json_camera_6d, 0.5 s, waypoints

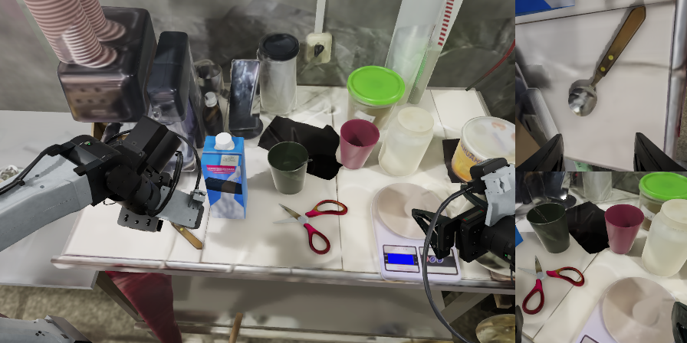R 297 51 577, -38 -37 85, 90 -37 24, 98. L -189 71 689, 1 30 95, -19 94 -29, 47. Camera 721, -4 -61 -79
{"right": {"position": [0.297, 0.051, 0.577], "rotation": [-0.227, -0.852, -0.471, 0.897, -0.371, 0.239], "gripper": 0.098}, "left": {"position": [-0.189, 0.071, 0.689], "rotation": [0.981, 0.183, -0.062, -0.193, 0.937, -0.290], "gripper": 0.047}}

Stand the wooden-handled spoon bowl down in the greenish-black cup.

{"right": {"position": [0.297, 0.051, 0.577], "rotation": [-0.227, -0.852, -0.471, 0.897, -0.371, 0.239], "gripper": 0.098}, "left": {"position": [-0.148, 0.114, 0.732], "rotation": [0.753, 0.643, -0.136, -0.652, 0.705, -0.280], "gripper": 0.036}}
